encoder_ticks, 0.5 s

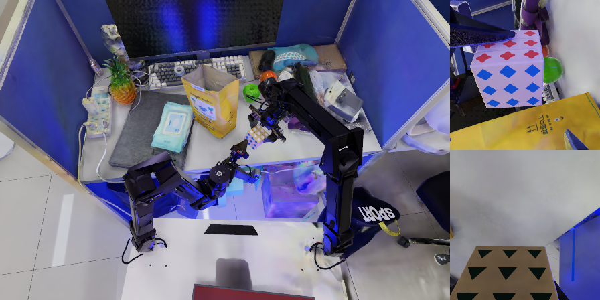R joints 27 117 105 -69 -13 73, 367 -73 120, 1 26 -97, -71 -68 -18, 57. L joints -59 105 30 69 -32 104, 304 -9 131, 89 -44 -11, 2 28 -96, 79. Camera -167 28 949, 49 2 -87, 3 -100 -1
2359,3384,3244,1261,1905,2877,57,1373,3243,2392,2836,1687,3226,79

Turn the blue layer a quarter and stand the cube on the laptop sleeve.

2359,3384,3244,1261,1905,2877,15,1383,3318,2477,2825,1691,3226,77
